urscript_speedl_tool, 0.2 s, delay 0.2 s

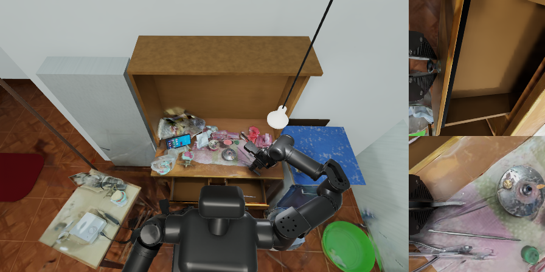R 271 1203 541, -17 97 15, 68 0 73, 10. L -105 1302 321, 52 71 48, 82 -58 -3, 20. Camera 1230, -1 84 54, 100 2 0

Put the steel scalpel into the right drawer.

speedl(in_tool([-0.005, -0.001, 0.009, 0.01, -0.02, 0.00]), a=5) # right
rq_move(255) # right
speedl(in_tool([0.000, 0.000, 0.000, 0.00, 0.00, 0.00]), a=5) # left
rq_move(242) # left
